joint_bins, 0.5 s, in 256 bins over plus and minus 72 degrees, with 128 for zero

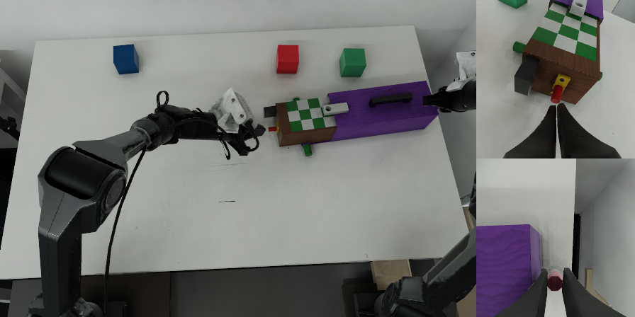R joints -28 117 -82 22 40 -45, 435 -468 65, 41 1 -91, 5 -100 1, 13. L joints -27 127 -75 -93 44 111, 386 -56 48, 17 -83 -54, -91 -33 23, 0. Camera 0 -1 853, 37 -1 -93, -3 -100 0

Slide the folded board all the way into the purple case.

128 128 128 128 128 128 0 128 128 127 130 129 126 0
